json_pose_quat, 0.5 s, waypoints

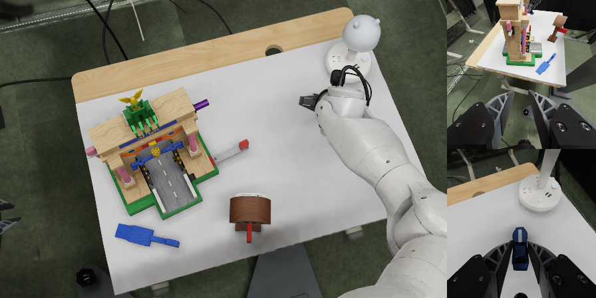R 506 -416 75, 45 -19 -87, -41 -91 -1, 26. L 390 328 222, 15 -60 -78, -97 -24 0, 26. Camera 83 -37 1230, 31 -8 -95, -26 -96 0
{"right": {"position": [0.506, -0.416, 0.075], "rotation": [0.046, 0.946, -0.206, 0.248], "gripper": 0.026}, "left": {"position": [0.390, 0.328, 0.222], "rotation": [0.203, 0.743, -0.582, 0.259], "gripper": 0.026}}

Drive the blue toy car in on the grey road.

{"right": {"position": [0.406, -0.262, 0.137], "rotation": [0.023, 0.963, -0.088, 0.252], "gripper": 0.000}, "left": {"gripper": 0.027}}
